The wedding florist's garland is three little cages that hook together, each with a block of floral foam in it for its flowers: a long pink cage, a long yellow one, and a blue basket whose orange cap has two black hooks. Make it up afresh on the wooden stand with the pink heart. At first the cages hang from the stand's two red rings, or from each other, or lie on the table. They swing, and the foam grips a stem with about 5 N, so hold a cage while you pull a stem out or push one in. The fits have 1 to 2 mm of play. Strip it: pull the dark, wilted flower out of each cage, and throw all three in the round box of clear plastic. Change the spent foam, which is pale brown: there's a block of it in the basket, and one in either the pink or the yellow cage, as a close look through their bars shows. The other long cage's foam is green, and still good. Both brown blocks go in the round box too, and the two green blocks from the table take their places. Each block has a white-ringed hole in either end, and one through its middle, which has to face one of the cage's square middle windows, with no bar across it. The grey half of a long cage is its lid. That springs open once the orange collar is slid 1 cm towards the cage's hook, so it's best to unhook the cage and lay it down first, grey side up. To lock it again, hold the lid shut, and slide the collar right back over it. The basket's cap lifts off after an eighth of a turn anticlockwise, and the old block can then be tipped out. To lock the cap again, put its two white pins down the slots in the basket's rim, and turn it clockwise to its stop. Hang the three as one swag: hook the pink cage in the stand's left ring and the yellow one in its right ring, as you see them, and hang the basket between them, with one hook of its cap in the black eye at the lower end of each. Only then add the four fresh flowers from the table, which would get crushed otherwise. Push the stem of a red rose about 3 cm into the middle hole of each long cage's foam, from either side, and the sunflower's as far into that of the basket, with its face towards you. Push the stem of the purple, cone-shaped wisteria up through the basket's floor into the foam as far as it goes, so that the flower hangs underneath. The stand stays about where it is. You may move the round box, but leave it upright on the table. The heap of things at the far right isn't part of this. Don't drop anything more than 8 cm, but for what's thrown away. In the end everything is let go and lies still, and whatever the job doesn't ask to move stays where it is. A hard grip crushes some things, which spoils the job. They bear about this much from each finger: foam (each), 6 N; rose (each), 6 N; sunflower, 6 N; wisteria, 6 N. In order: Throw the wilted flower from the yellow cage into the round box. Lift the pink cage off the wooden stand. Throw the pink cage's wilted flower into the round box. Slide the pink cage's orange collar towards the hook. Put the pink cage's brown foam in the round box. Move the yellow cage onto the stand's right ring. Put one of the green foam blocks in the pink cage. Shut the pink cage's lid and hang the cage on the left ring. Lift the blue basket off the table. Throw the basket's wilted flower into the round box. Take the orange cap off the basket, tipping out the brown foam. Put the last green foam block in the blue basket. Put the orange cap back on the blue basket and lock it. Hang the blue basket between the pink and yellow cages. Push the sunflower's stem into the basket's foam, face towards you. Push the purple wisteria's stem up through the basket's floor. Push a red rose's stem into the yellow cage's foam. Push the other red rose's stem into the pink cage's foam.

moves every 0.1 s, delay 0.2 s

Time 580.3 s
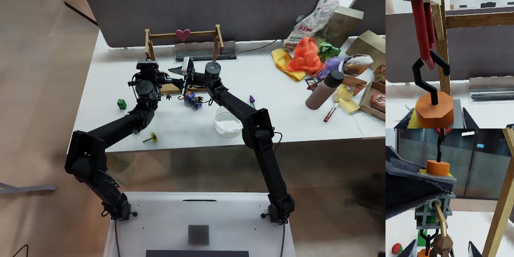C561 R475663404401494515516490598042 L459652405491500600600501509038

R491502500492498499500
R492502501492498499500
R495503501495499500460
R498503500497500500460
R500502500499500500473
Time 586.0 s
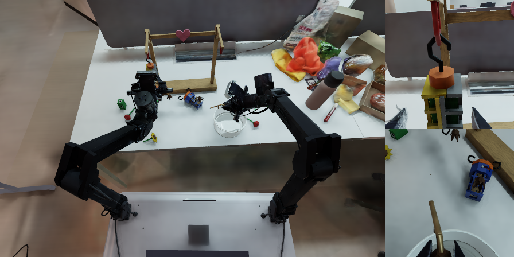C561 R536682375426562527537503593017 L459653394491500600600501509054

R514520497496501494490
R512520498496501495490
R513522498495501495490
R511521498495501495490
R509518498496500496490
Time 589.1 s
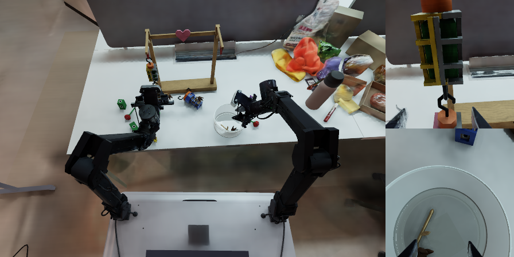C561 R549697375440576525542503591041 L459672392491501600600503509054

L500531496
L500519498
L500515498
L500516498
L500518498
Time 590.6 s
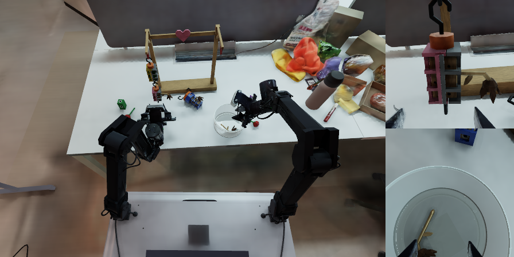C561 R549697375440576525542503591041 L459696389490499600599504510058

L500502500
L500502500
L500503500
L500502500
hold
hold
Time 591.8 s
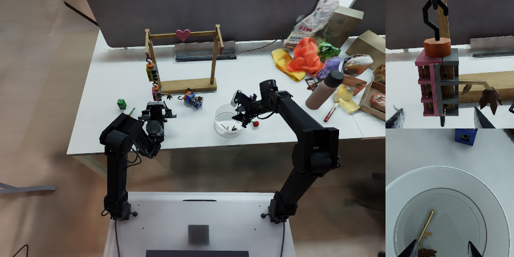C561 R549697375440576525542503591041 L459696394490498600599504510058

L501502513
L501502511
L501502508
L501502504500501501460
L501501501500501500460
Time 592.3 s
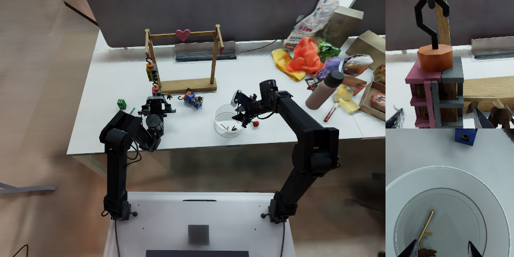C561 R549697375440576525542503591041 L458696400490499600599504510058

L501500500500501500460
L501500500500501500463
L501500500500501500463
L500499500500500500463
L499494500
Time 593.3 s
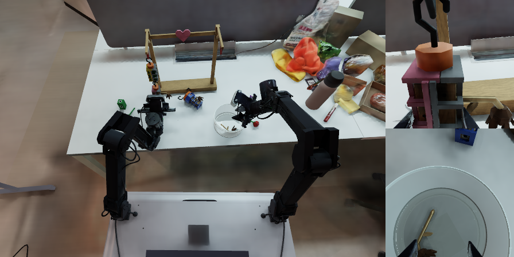C561 R549697375440576525542503591041 L458694401491500600599505509038

L499496500
L499496501
L500498500
hold
hold
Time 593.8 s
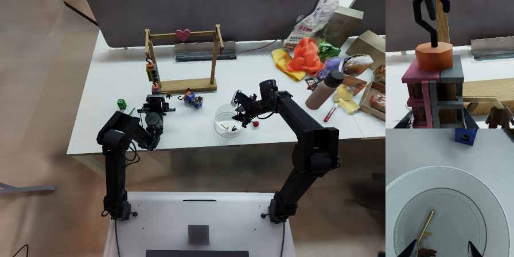C561 R549697375440576525542503591041 L458694401491500600599505509038

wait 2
L499496501501500499490
L498493502502499498490
L497493501
L496494501
L494495500
L493497499
L492501499
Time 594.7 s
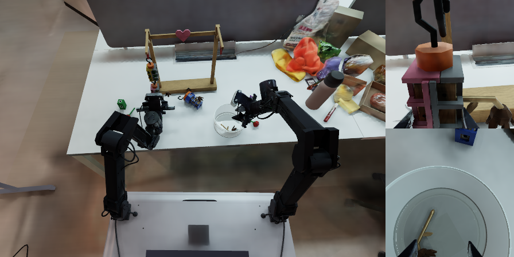C561 R549697375440576525542503591041 L457691401490498599599504510038

L492503500
L493503500
L496501500
L496501499
L495500499
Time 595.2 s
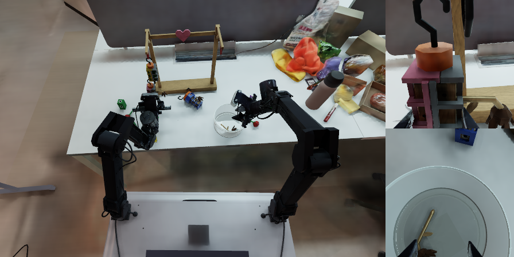C561 R549697375440576525542503591041 L453691401490498599599505510038

L495499499
L495499499
L497500500
hold
hold
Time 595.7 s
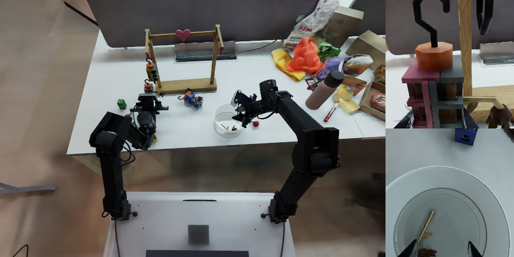C561 R549697375440576525542503591041 L450691401490498599599505510038

hold
hold
hold
hold
hold
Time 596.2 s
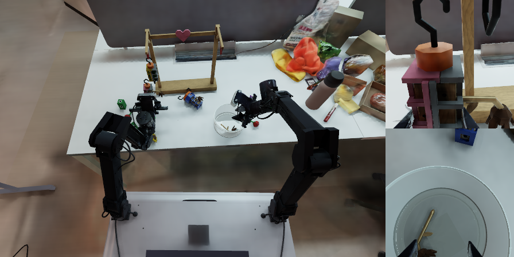C561 R549697375440576525542503591041 L449691401490498599599504510038

R496491502501496502500 L500499485501501500490
R492482503501492503500 L500498470501503500490
R490478503502490504500 L500495464502503499490
R490479500501490504500 L508491466503504499490
R490479500500490504500 L515492467503504499490
R490479501500490504500 L517493469503504499490
R490480500501490504500 L522493477503503499490
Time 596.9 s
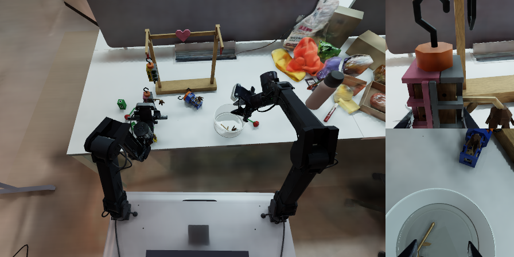C561 R545687377434573520531501595041 L452690387496497600600503505038

R490480499501490504500 L529493484503503499490
R490479500500490504500 L533494488502503499490
R493488499499493503500 L533495493502502500490
R496498496499497502500 L533496498501501500490
R499502496 L533498500501502501490
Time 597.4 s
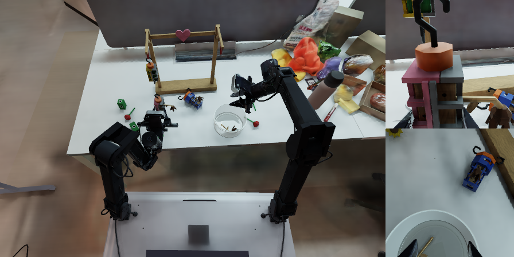C561 R542677379428568513517500599041 L467686378504491600600500496038

R499501498 L534500502500502501490
R499498499 L535501503500501502490
R499498499 L535501504500501502490
L535501504499502502490
L535501504499502502490
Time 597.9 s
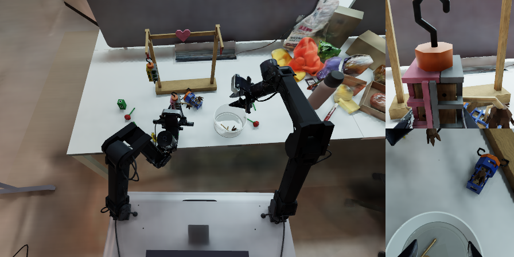C561 R541677379427568511516501599041 L483683379508487599600498491038

L536501504500502502490
L536502504500502502490
L535501503500502502490
L533501502500502502490
L521502502
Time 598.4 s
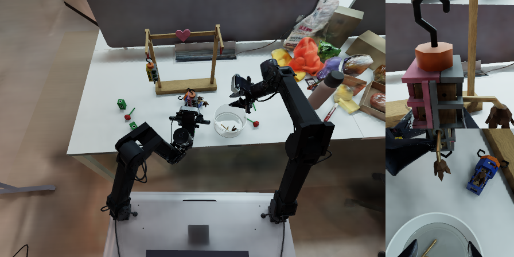C561 R541677378427567511516501599041 L503680381514484598599498485038

L517503501499500502490
L516502500499500502490
L517503499499501502490
L514503499
L510504500500500502490
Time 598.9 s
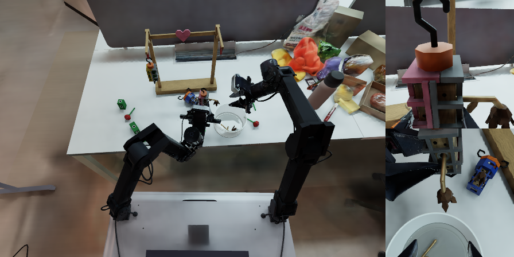C561 R541677378427567511516501599041 L514679381517483597598498482038

L509504500
L508503500
L507501500
L507502500499500502490
L507504500
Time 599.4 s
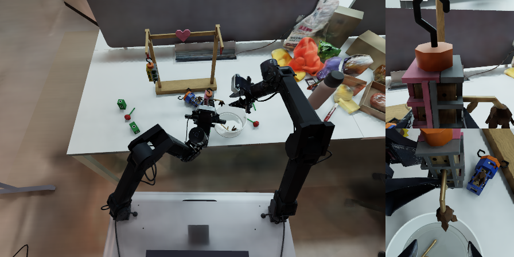C561 R541677378427567511516501599041 L519678381519482597598498481038

L505504500
L502505500
L500505501
L500505501
L500504501
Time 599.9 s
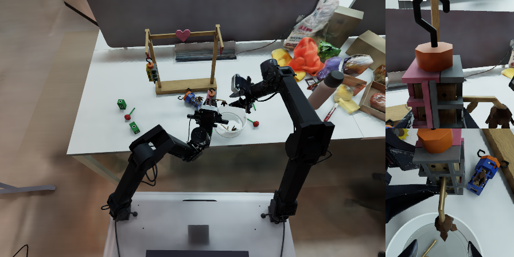C561 R541677378427567511516501599041 L521678380519482596598498480038

L500504501
L500503501
L500502501
hold
hold
hold
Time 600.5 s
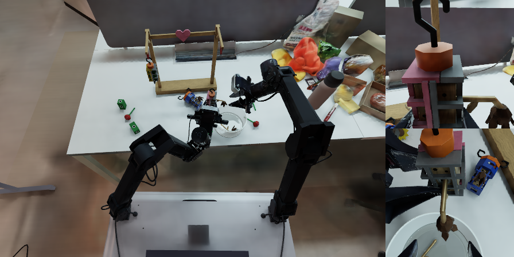C561 R541677378427567511516501599041 L521679381519483597598499481038

R493505502502500499500
R488508504504501499500
R487509505506502499500
R492508506505503498500
R495506507504503498500
R496506506504503498500
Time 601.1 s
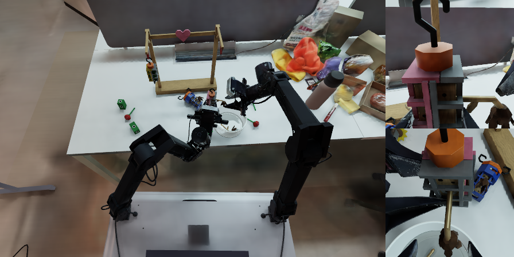C561 R537679378426566513514497599041 L521679381519483597598499481038

R496506505503503498500
R496505505503502498500
R496506505503502498500
R498505504503502498500
R500503504502502498460
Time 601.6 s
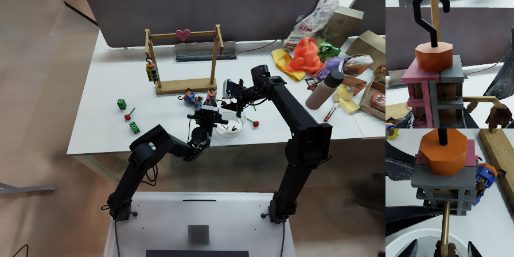C561 R533682379427566518516491598041 L521679381519483597598499481038

R501501503501502498460
R502501503500502498473
R502501502500502499483
R502501502500502499483
R502501502500501499483
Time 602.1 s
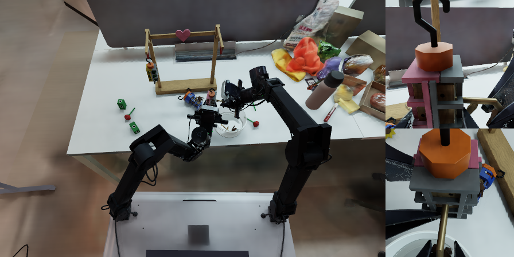C561 R533682380428566520517489598018 L521679381519483597598499481038

R502501502
R501501502
R501501502
hold
hold
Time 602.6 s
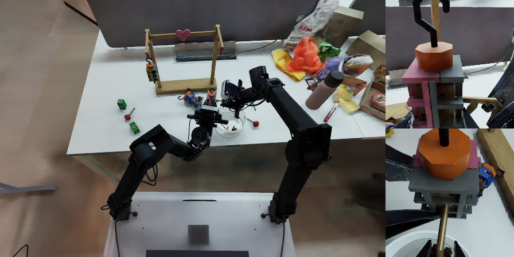C561 R533682380428566520517489598018 L521679381519484597598500481038

hold
hold
R507501499
R515501497
R519502496
R519502496 L497500501
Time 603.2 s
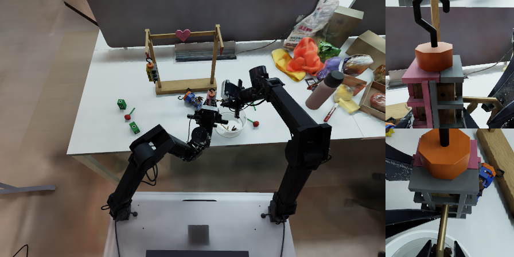C561 R533682380428566520517489598018 L521679381520483597598500480038

R518501498500502498490 L495500502
R515501499500503497490 L493500503500497499490
R515502500500503497490 L493500503500497499490
R514502500500502498490 L497500501
R509501496 L506500498501504501490
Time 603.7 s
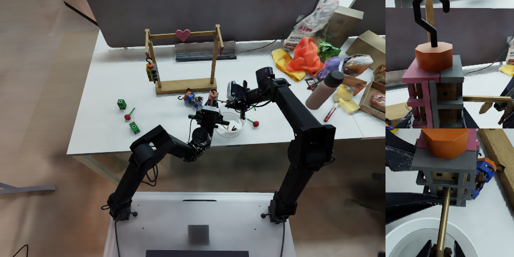C561 R538682378427565519516489598018 L523679380521483596598500478038

R506500494 L509501496500505501490
R506499494 L507501497500503501490
R503497494 L504501498
R499497494 L502501500
R496497494
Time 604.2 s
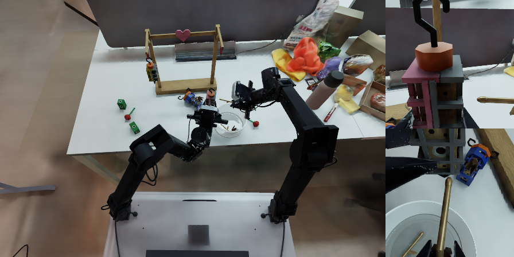C561 R544684379430568522519489597018 L521679381518483597598499481038

R496497495
R497496495
R497496495
R497497496
R498499498
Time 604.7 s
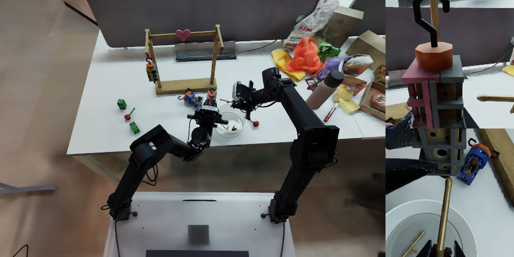C561 R544683379429568521519489598018 L521679381519483597598499480038

hold
hold
hold
R500500500500500500526
R500500500500500500526
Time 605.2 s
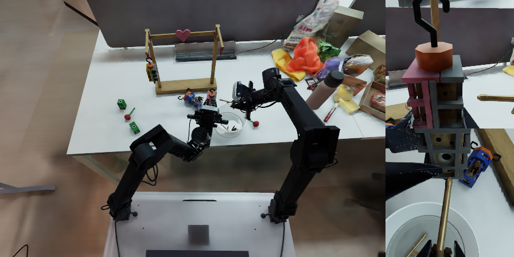C561 R544683378428567521518490598018 L521679381519483597598499481038

R500500500500500500520
hold
hold
hold
hold
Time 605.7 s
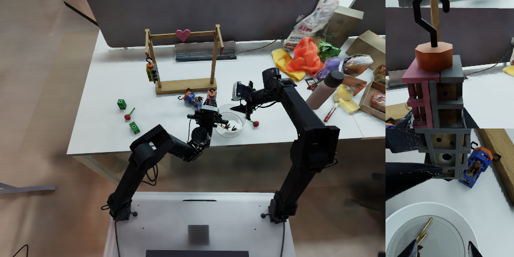C561 R544683378428567521518490598042 L521679381519483597598499481038

hold
hold
R492488501497504499500 L500500498496503496490
R484475503493508499500 L501501497492506492490
R484475504493509499500 L501499497492506492490
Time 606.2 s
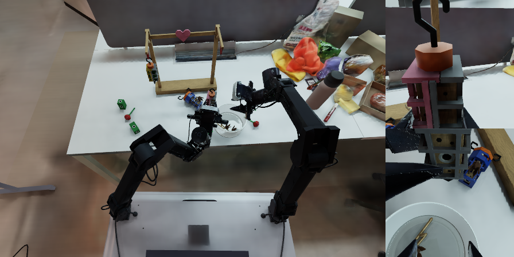C561 R543682378428567520519490598042 L521679381519484597598499480038

R485476503492511499500 L499498497492506491490
R484476503489512497500 L497500496491507490490
R486478505491511498500 L496499496492506491490
R485482503490511498500 L498499496492506491490
R486483504489511497500 L499499496492506491490
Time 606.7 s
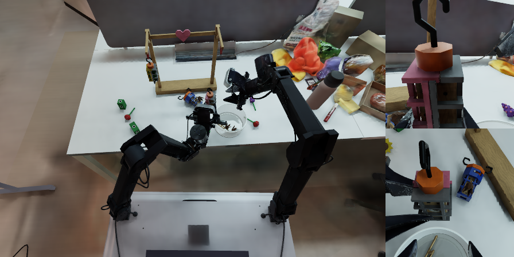C561 R534668379431569522530499595042 L521680379527494596595484473038

R488483504491511497500 L499499497492505491490
R493491502493507498500 L499498498495503494490
R499500502496505498500 L503499497493505492490
R502505502498503498500 L508499495490507489490
R503504503 L511498496491507490490
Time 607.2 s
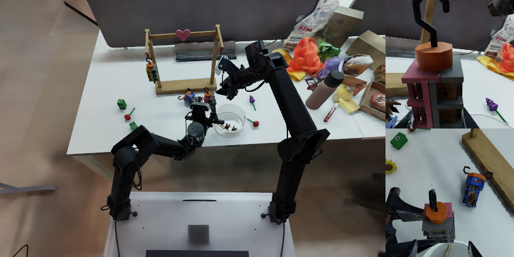C561 R528659380435573522540508591042 L520681378533500594590471469038

R502503504 L512498497493505492490
R502502504 L511497498496503494490
R502502504 L509496498497502495490
R502502503 L508496498497502496490
R501501502 L508498499497502497490
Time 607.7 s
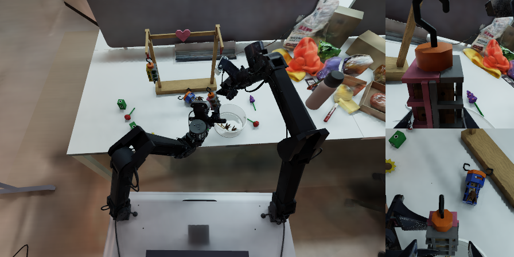C561 R528660380436574522542510590042 L525681377541507591583455466038

L509498499497502497490
L507498498498501497490
L504500498
hold
hold
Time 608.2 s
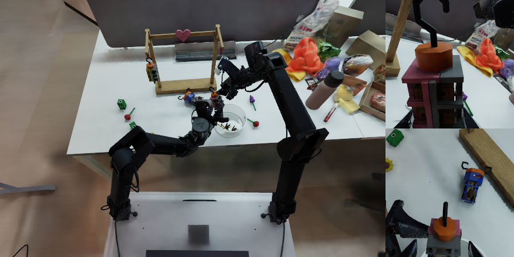C561 R528660381437574522543510590042 L528681377544509589580450465038

L500498500
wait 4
R495508502
R491515504
R490517504500501500500
R491512504
R495505502
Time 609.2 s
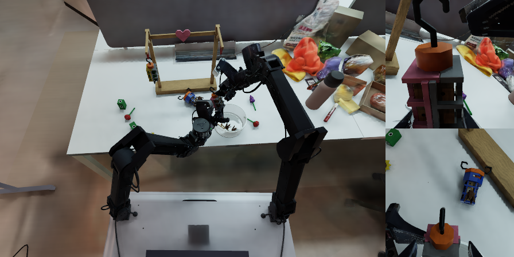C561 R527664382437574522543509590042 L529681376544509589579450466038

R496504501
R496506501
R495506501
R495507501
R496509500
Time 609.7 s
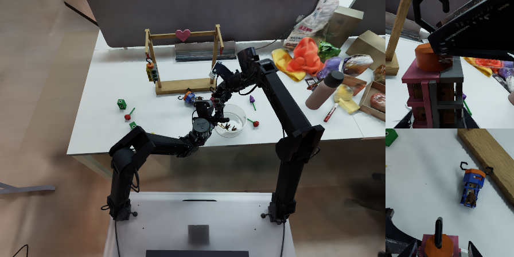C561 R524667383437574523544509589042 L529681376544509589579450466038

R496508501
R497505500
R498503500500500500460
R499502499500500500460
R499501499500500500472
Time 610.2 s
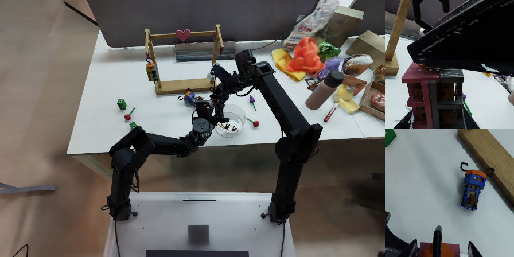C561 R523670383437574524544509589035 L529681376544509589579450466038

R501501500500501500476
R501501500500501500476
R501500500500501500476
hold
hold
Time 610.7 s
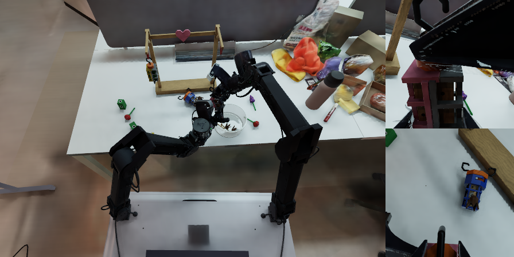C561 R522671383437574523544509589025 L529681377544509589580450466038

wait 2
R498495501
R496491503
R495488504
R493487504 L500503500
R495491503 L500503500
R497495501 L500504500
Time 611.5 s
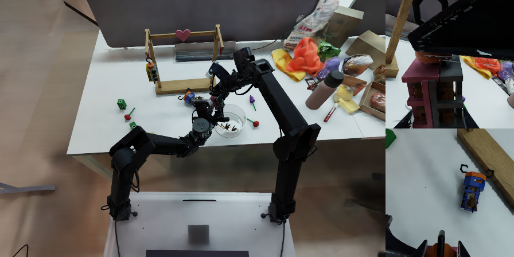C561 R521668384438575524544509589025 L529680377544508590579449466038

R499499500 L500505499
R500502499 L500504499
L500504499
R499498500
R498496500
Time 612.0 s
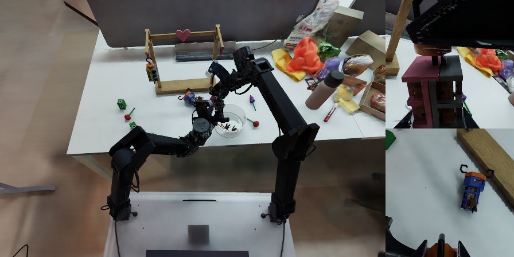C561 R521668384438575523545510589025 L529681377544509589579450466038

R498496500
R498496500
R498496500
R499497500
R498497500
R498497500
R499498500
R499498500
R499498500
R499498500
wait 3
L500500500500500500525
L500500500500501500525
L500500500500501500521
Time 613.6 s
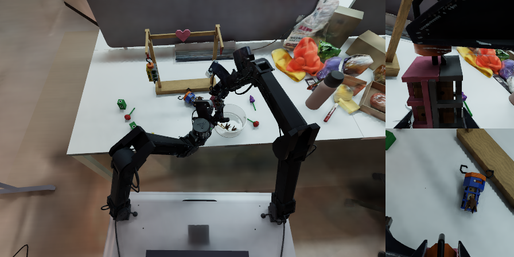C561 R521668384438575524545510589025 L529681377544509589580450466039

R501503499 L501499501500500500505
R502504499 L500499501
R502503499
R502503499
R501503499 L495499491
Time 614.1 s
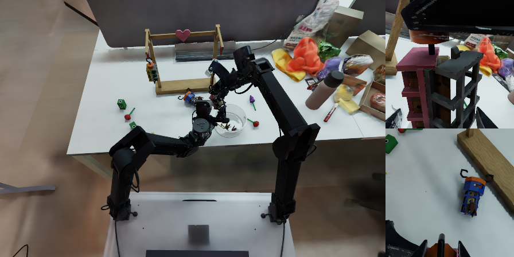C561 R520667385436573524544509589025 L529681376545509589579450465062

R501503499 L490498481
R501502500 L483501478
L479504481
L486503489
L487503492
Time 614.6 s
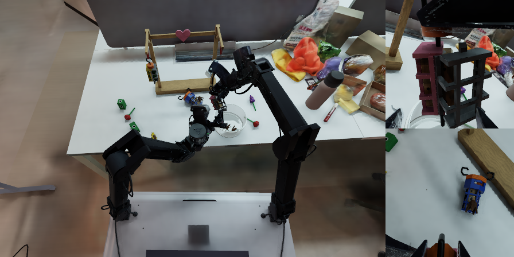C561 R521667384437574523545510589025 L525681370545509589579450465062

L485504492
L485506492
L492502495
L497499493
L498498491
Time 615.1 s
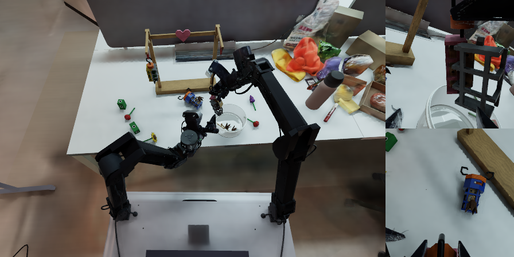C561 R521667384437574524545510589025 L518683366544509590580450466062

L498499490
L497499491
L497499492
L497499492
L497500492
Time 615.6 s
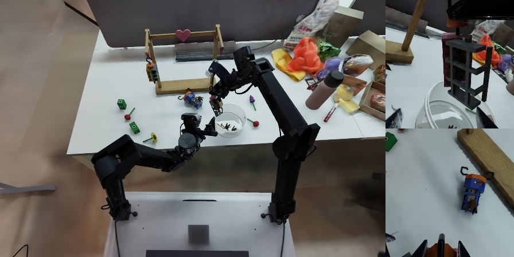C561 R521667384437574524545510589025 L517682362545509589579450465062

L498500495
L499501498
hold
hold
hold
